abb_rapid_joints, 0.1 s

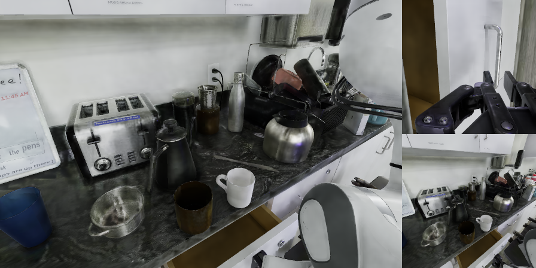R joints 33 32 44 -139 -85 129 57, 161 426 -71, 51 -5 -86, -86 1 -51, 21. Camera 45 633 434, 75 -44 -49, -52 -85 -3
MoveAbsJ [33.1,31.9,44.3,-138.8,-84.7,129.0,57.0], vmax, fine, tool0;
g_MoveTo 21.1;

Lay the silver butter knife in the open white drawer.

MoveAbsJ [16.8,9.8,54.0,-148.9,-65.5,145.6,39.0], vmax, fine, tool0;
g_MoveTo 20.9;
